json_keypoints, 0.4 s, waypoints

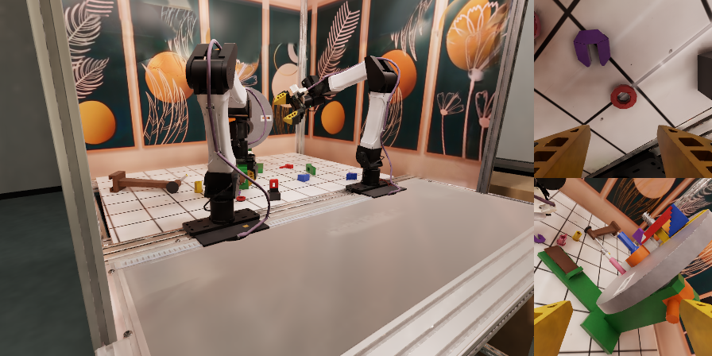R 344 -136 278, 29 91 -28, 76 -4 64, 92. L 142 174 65, -1 0 -100, -66 -75 1, 56. Camera -667 608 328, 80 -54 -26, -55 -83 0
{"right": {"points": [309.6, -245.4, 311.9, 301.6, -133.4, 241.9, 387.2, -138.2, 313.7]}, "left": {"points": [143.1, 174.3, 185.4, 116.7, 145.9, 65.7, 166.6, 203.0, 65.2]}}

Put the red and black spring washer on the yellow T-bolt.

{"right": {"points": [309.4, -245.4, 312.1, 301.0, -133.4, 241.6, 387.5, -138.1, 314.1]}, "left": {"points": [146.5, 170.6, 163.2, 122.0, 141.1, 43.1, 171.2, 200.1, 43.2]}}
